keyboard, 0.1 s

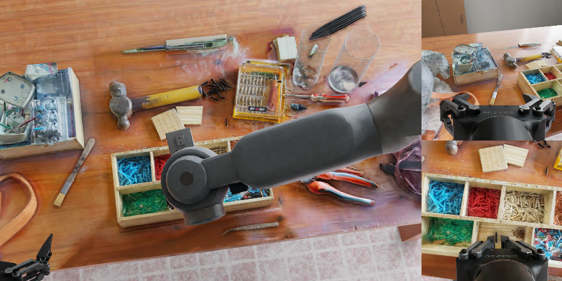R -40 957 246, -5 98 18, 97 0 25, 12. L -314 828 156, 12 57 81, 99 -1 -13, 102. Camera 986, 0 93 36, 100 0 0

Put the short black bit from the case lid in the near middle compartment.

R> d3 r15 w3 e3
